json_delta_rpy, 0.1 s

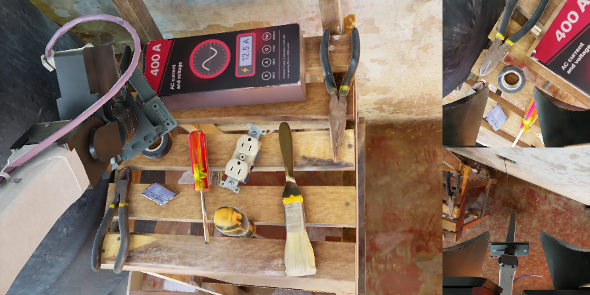R 271 -349 316, 44 0 -90, 0 -100 -1, 87. L 323 254 61, 54 14 -83, 26 -96 0, 74. Camera 6 12 685, 37 19 -91, -25 -92 -29

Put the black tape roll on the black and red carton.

{"left": {"position": {"x": 0.1, "y": 0.6, "z": 0.0}, "grip": 0.83}}
